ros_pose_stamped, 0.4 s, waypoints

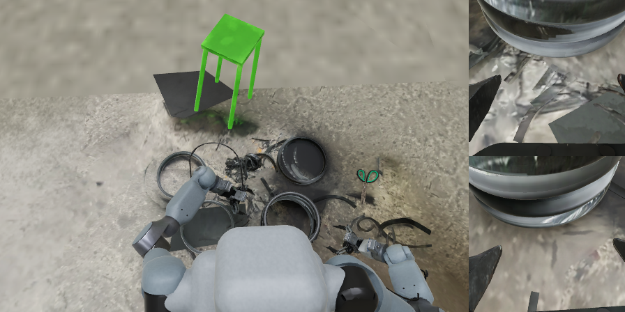R 161 -376 79, 35 66 -67, 89 -47 0, 101. L 320 -26 76, -30 -68 -67, -91 41 -1, 101. Camera 55 38 1460, 35 0 -94, -4 -100 -2
right_pose: {position: {x: 0.1613, y: -0.3762, z: 0.0792}, orientation: {x: -0.781, y: -0.473, z: -0.350, w: 0.210}}
right_gripper: {position: 0.1014}
left_pose: {position: {x: 0.3197, y: -0.0264, z: 0.0757}, orientation: {x: 0.497, y: -0.766, z: 0.225, w: 0.340}}
left_gripper: {position: 0.1014}

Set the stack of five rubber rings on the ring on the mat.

right_pose: {position: {x: 0.1588, y: -0.3712, z: 0.0708}, orientation: {x: -0.775, y: -0.482, z: -0.348, w: 0.213}}
left_pose: {position: {x: 0.3197, y: -0.0358, z: 0.0695}, orientation: {x: 0.486, y: -0.773, z: 0.215, w: 0.347}}
